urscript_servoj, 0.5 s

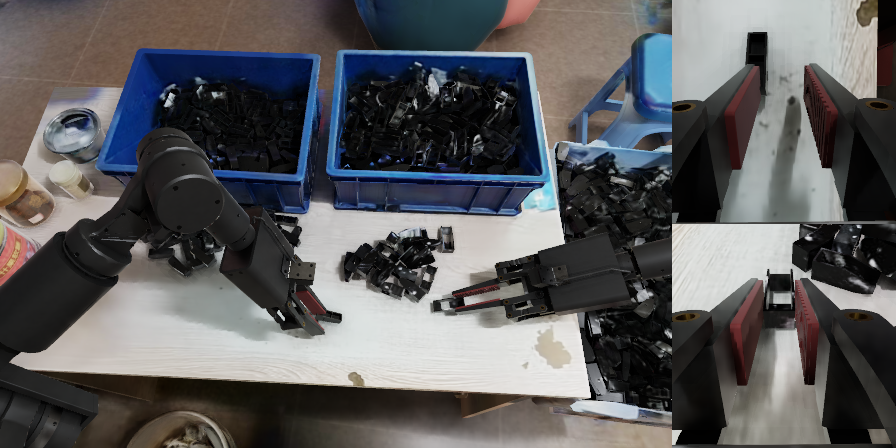R joints -62 89 99 -74 72 85 -78, 465 52 26, -10 86 -50, 99 12 -1, 18. L joints 41 56 -65 -85 -83 99 34, 425 284 40, -20 -35 -92, -98 1 21, 27. Camera 244 209 754, 43 6 -90, 5 -100 -5
servoj([-1.0899, 1.5476, 1.7269, -1.3000, 1.2555, 1.4836, -1.3666]) # right
rq_move(200) # right
servoj([0.7083, 0.9737, -1.1368, -1.4917, -1.4563, 1.7237, 0.5971]) # left
rq_move(174) # left

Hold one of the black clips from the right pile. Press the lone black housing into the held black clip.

servoj([-1.0932, 1.5519, 1.7242, -1.2981, 1.2550, 1.4784, -1.3737]) # right
rq_move(255) # right
servoj([0.7537, 0.9467, -1.1358, -1.6128, -1.4084, 1.6534, 0.5126]) # left
rq_move(171) # left
